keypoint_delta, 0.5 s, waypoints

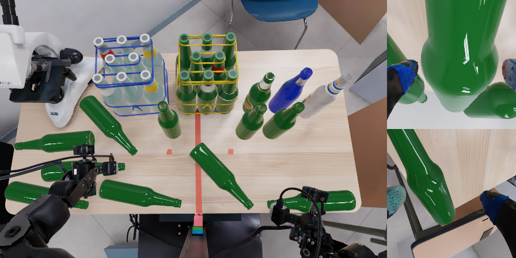R 305 761 -31, 26 86 43, 14 -48 87, 88. L -386 840 72, -41 91 11, 8 15 -99, 91. Camera 873, -2 97 25, 100 2 0

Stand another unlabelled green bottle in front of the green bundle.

R505504490544487468509515484 L500500500500501496500499505
